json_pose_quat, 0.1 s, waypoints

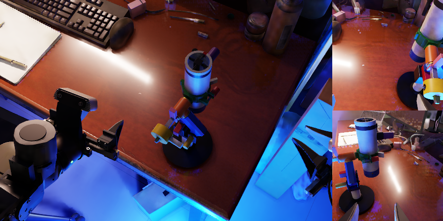R 288 -240 255, 74 65 -18, 66 -75 2, 37. L 329 149 246, 79 -44 -42, -43 -90 13, 81. Camera 2 -4 879, 48 4 -88, 2 -100 -3
{"right": {"position": [0.288, -0.240, 0.255], "rotation": [0.220, -0.717, -0.274, -0.602], "gripper": 0.037}, "left": {"position": [0.329, 0.149, 0.246], "rotation": [0.170, 0.830, -0.153, 0.509], "gripper": 0.081}}

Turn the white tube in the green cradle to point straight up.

{"right": {"rotation": [0.220, -0.716, -0.277, -0.602], "gripper": 0.038}, "left": {"position": [0.319, 0.191, 0.255], "rotation": [0.190, 0.795, -0.196, 0.542], "gripper": 0.082}}
